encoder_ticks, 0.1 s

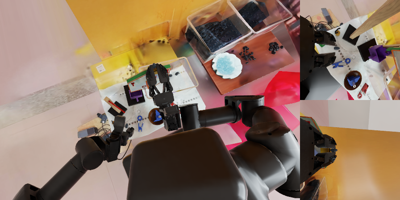R joints 163 -137 -113 -132 -11 2 -84, 410 -125 356, 95 -18 26, -19 -98 0, 16. L joints -32 60 -70 -130 86 44 46, 279 118 43, 34 -25 -91, -59 -81 0, 29. Camera 158 26 900, 24 -13 -96, -45 -89 1
3905,489,767,550,1919,2069,1093,16,1681,2730,1252,570,3022,2549,2572,29

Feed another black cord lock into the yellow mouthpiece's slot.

3924,483,752,551,1928,2070,1104,0,1681,2730,1252,570,3022,2549,2572,30
